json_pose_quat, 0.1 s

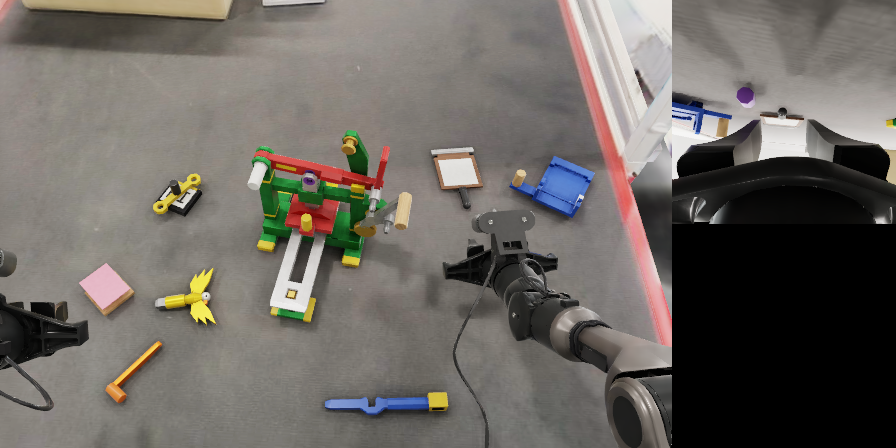R 482 -258 54, 78 5 -63, -13 99 -9, 38. L 279 309 234, 66 2 -75, -2 100 1, 42. Camera 22 -23 795, 56 0 -83, 1 -100 0
{"right": {"position": [0.482, -0.258, 0.054], "rotation": [0.432, -0.076, 0.899, -0.011], "gripper": 0.038}, "left": {"position": [0.279, 0.309, 0.234], "rotation": [0.354, -0.009, 0.935, 0.009], "gripper": 0.042}}

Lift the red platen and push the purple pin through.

{"right": {"position": [0.483, -0.279, 0.042], "rotation": [0.410, -0.033, 0.912, -0.001], "gripper": 0.037}}
